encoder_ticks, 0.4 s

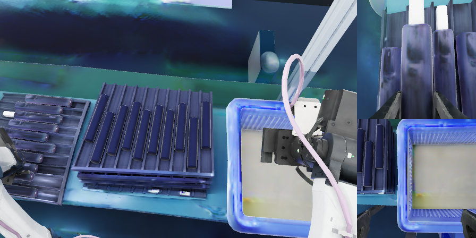R joints -12 74 90 -80 -7 -12, 272 -266 462, 46 3 -89, 3 -100 -2, 90. L joints 41 123 47 14 -28 -40, 242 542 100, 1 63 -78, 100 -4 -1, 30. Camera 8 -46 1051, 46 3 -89, 10 -100 2
1911,2890,3076,1141,1968,1913,90,2511,3445,2585,2206,1730,1598,30

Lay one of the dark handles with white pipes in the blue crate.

1911,2890,3076,1141,1968,1913,90,2511,3429,2581,2200,1732,1601,0
